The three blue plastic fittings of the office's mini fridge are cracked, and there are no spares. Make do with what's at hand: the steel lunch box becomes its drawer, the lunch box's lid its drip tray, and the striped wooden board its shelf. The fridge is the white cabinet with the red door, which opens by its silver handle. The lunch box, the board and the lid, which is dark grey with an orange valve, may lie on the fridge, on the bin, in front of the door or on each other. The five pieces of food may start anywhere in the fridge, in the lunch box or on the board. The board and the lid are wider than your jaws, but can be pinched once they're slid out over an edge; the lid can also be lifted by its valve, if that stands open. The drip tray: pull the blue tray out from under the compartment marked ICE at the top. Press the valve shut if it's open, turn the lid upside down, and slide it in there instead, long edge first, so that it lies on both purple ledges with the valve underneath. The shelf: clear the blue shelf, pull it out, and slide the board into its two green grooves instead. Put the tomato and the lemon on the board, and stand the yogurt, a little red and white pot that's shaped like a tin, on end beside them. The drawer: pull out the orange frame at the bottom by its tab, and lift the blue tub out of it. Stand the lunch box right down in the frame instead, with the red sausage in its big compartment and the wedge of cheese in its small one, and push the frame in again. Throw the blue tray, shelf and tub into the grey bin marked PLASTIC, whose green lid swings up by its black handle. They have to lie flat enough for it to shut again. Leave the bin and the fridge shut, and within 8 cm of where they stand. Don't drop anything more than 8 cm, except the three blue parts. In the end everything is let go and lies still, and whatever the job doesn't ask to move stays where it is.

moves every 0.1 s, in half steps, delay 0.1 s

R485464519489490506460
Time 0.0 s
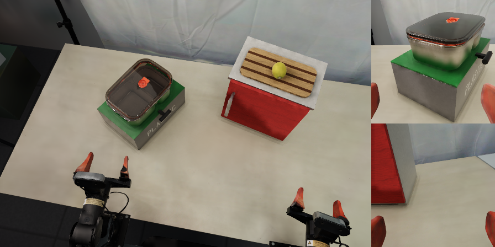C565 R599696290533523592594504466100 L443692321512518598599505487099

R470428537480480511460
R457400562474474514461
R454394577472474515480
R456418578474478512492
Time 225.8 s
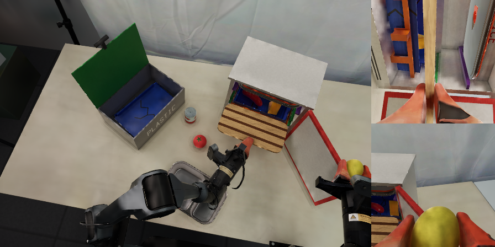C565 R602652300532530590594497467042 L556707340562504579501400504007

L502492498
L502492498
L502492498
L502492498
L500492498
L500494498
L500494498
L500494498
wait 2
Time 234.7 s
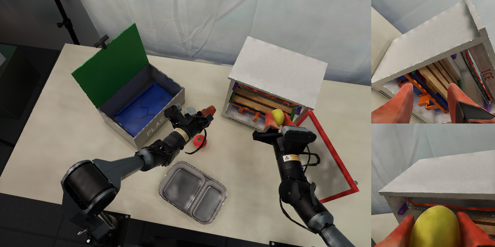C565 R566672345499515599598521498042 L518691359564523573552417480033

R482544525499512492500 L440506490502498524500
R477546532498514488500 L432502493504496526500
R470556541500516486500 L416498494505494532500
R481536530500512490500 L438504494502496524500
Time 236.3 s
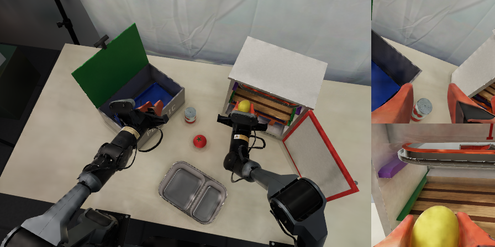C565 R554700372522514597597501477042 L475674357539532586586453479033

R511502557 L447488484499490516500
R512506561 L440482478501488520500
R516506570 L426478472502486524500
R512504551 L446486480499490518500
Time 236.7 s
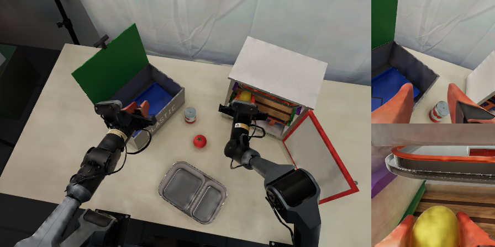C565 R556702382523513596597500477042 L465670353531533589591463482033

R507500527 L447490476499490516500
R502496510 L440486469499488518500
R501496506 L431480461500486522500
R501496504 L451490472496490515500
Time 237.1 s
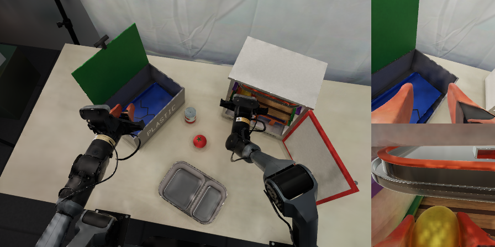C565 R557703385523513596597500477042 L455666348521534592596474488033

R501498504 L454492465497490517500
L450490456497490519500
L445490448497488521500
L455494461497492519500
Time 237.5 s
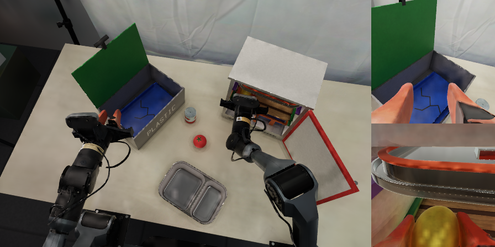C565 R557703385522513597598499478042 L447664341512535593599484493033

L466498465494494515500
L472500468494494513500
L478502467495494509500
L481500473495494509500
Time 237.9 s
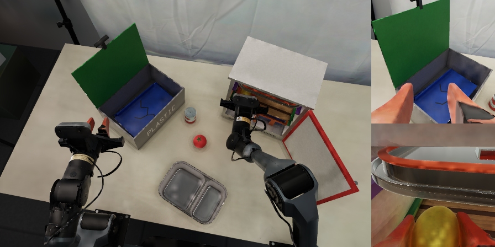C565 R557703385522514597598499478042 L441662335506536593600494496033

L482502477495494507500
L483504483495494505500
L485502484496496503500
L488500486497496505500
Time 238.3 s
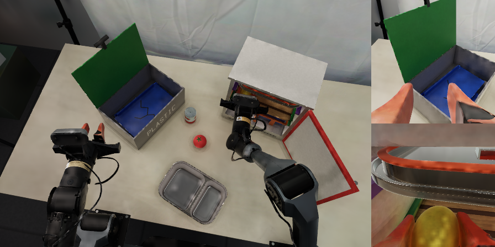C565 R557703386522514597598499478042 L438662331501537593600499499033

L492500487
L492502487496498503500
L494502491
L499502496
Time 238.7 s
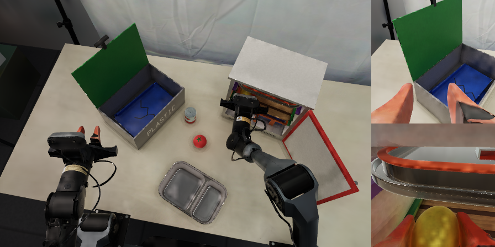C565 R557703386522514597598499478042 L436662329498537593600503501033

L504502499
L504502501
L504502501
hold
hold
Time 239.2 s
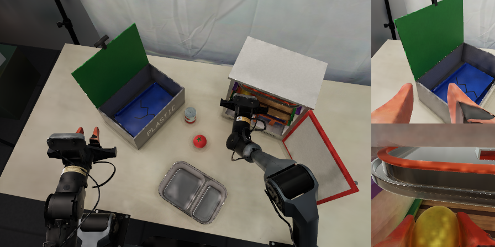C565 R557703386522514597598499478042 L436662329498537593600503501033

hold
hold
hold
hold
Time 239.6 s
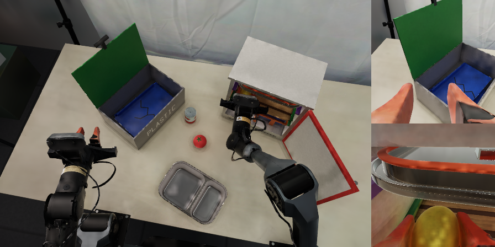C565 R557703386522514597598499478042 L437662329499537593600501501033

R500498500500500500514
R500498500500500500510
hold
hold
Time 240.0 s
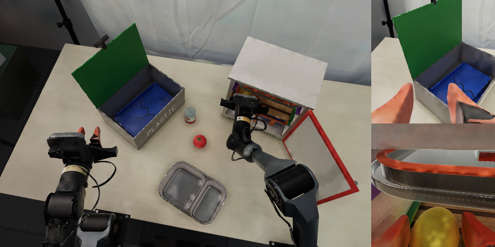C565 R557702386522514597598500478052 L437662329499538593600501501033

hold
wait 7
R491500471 L521508517498510498536
R484498442 L542518536495518497536
R482500418498500502500 L559522549493526497522
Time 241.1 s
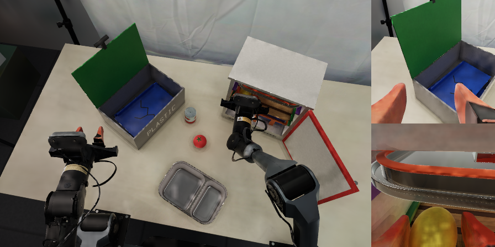C565 R557702382522514597598498478052 L439663331502540592600501497064

R485500436 L547516539497520496505
R489494435 L551520536497520496500
R492488428501500504500 L559524537495522497500
R494482416501498504500 L568534544493526497500
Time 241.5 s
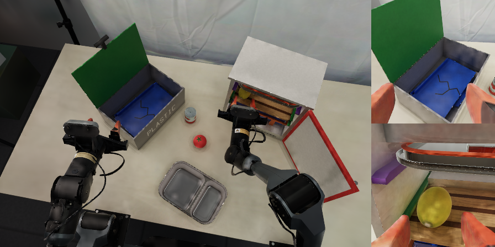C565 R554700371521515597598499479052 L448667338514543589599500485069

R494488440 L547526529495518497500
R504472449501494508500 L549528526497516496500
R514458449500490512500 L557534525495518497500
R521446442496486515500 L568542531493520497500
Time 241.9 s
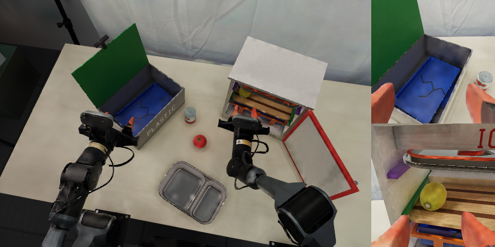C565 R554695361517515597598503483052 L457671344524546585596498473069

R514464459496488511500 L548532520496514499500
R514468459496486511500 L548534519496514499500
R517466453496482511500 L554542518494514499500
R521456442496478513500 L564548520494516499500
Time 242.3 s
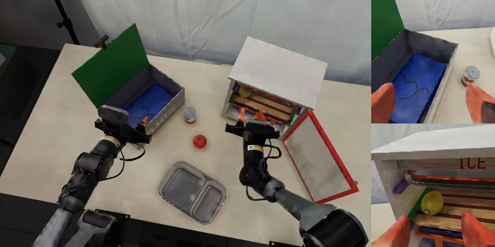C565 R556686354507517598599511491052 L466677348532549581594497465069

R514470459497484509500 L545538513496512499500
R512466462497482509500 L544540511496510499500
R512460460499480508500 L550544508496512501500
R514448451500476510500 L560556510494514501500
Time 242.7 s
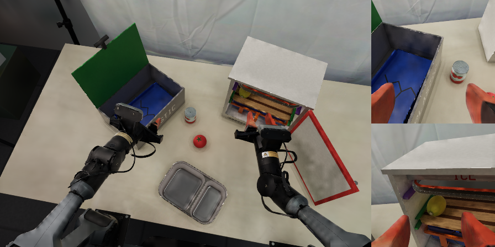C565 R559677347496517599598517501052 L475685350538553576591495458069

R508466464499484508500 L541542505496510501500
R517468465496488503500 L541542501496510501500
R526464461496490499500 L546548498496510503500
R533452456495490497500 L556560497494514503500
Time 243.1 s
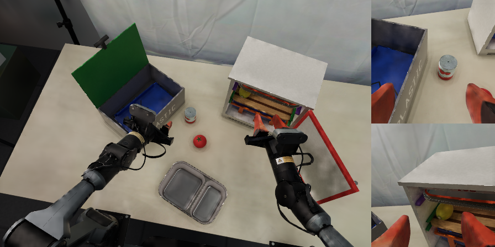C565 R562668340487515598597521509052 L483693351542556571587495452069

R521468470495492497500 L540544497496508503500
R529472469495498495500 L539544494496508503500
R542472461494502491500 L545548489496510503500
R555464450494506489500 L552560485497512505500
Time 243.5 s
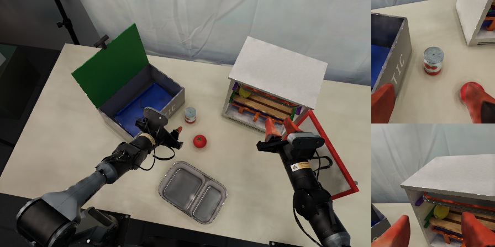C565 R568662334485518597598519511052 L492701350546560566584495446069

R539474465494504491500 L535544488498508502500
R536480460494504489500 L532546487498508502500
R539482451494506487500 L536552482496508503500
R547478440493508485500 L545562476497512505500
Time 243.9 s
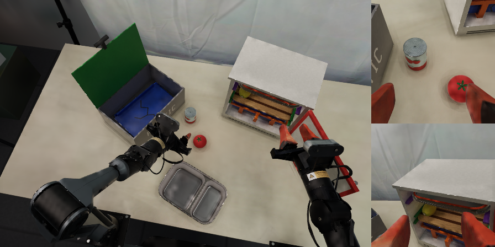C565 R575657326490521597599514507052 L499709348549562561580496441069

R533484456494506489500 L531546481497508505500
R535492456492510489500 L527548479499508504500
R544496450490516489500 L528554475499508506500
R551496443490520489500 L530560473499510508500
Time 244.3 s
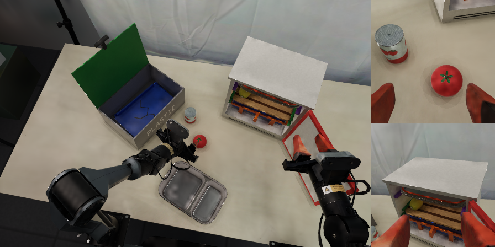C565 R581654317497524597600506502052 L506718345551565557576497435069

R542498457490516491500 L521548478499506506500
R535500464493516493500 L506526489
R532502470493514495500 L497510496
R530502471493514497500 L494502499
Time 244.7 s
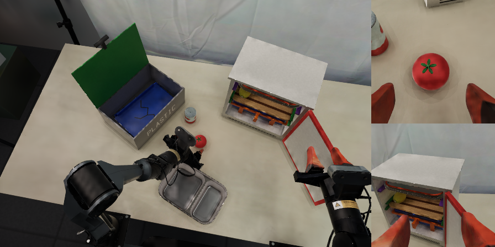C565 R587652309507527596600501493052 L509724342551567554574498433069

R526500475495514497500 L492502499
R519500481497510496500 L492502499
R516500485498508498500 L492502499
R516500487498508498500 L494500499
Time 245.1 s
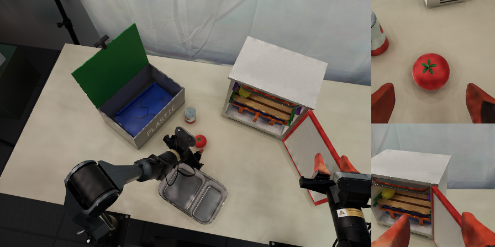C565 R591652305513528595599498487052 L509725342551567555574498433069

R516500489498508500500 L496500499
R514498490498508500500
R513498490498506498500
R507498495
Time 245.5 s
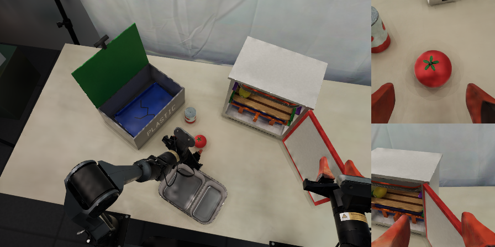C565 R593652303518529594598497482052 L508725342550567555575498434069

hold
hold
hold
hold
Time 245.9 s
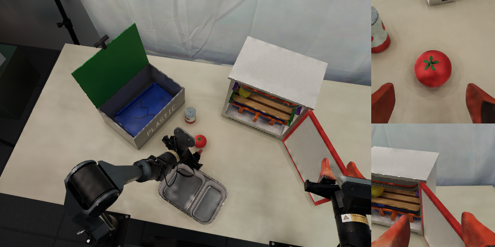C565 R594652302519530594598496482052 L508725342550567555575499434069

hold
hold
hold
hold
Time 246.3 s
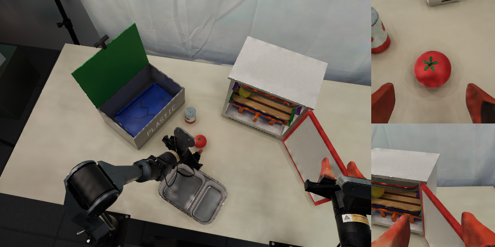C565 R593652302519529594598497482052 L508725342550567555575498433069

hold
hold
hold
hold
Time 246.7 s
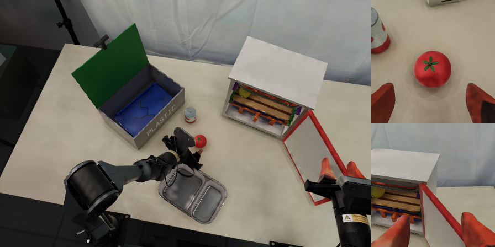C565 R593652302518529594598497482052 L508725342550567555575498433069

hold
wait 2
L515516516
L527530528
L534538535
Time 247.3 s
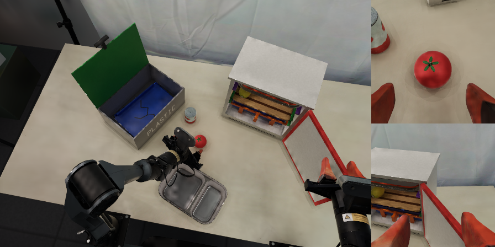C565 R594652303518529594598497482052 L509727343550567555575499434069

L529530530
L527524526
L524520522
L522520523
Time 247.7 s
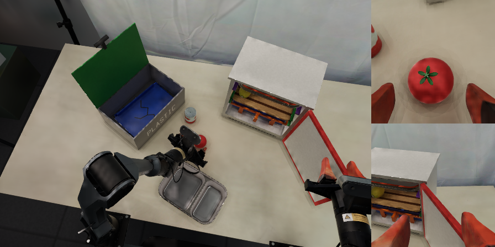C565 R594652303518529594598497482052 L513731347550567555575499434069

L519516519
L515514518
L513514516
L513514518
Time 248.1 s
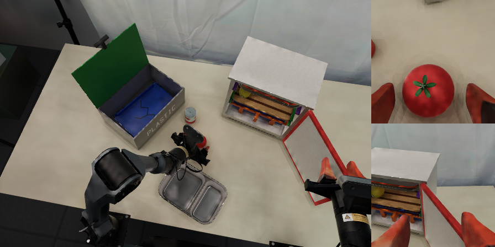C565 R594652303518529594598497482052 L516734349550567555574499433069

L513514518
L511510516
L506506513
L504504510
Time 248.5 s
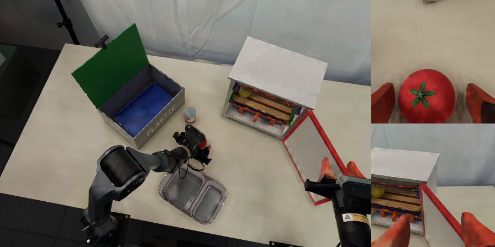C565 R594652303518529594598497482052 L517736350550567555574499433069

L503502508
L503502508
L503502508
L503500506
L501500504
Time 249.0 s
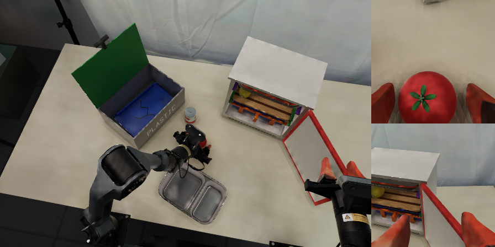C565 R594652303518529594598497482052 L517736351550567555574499433069

hold
hold
hold
hold
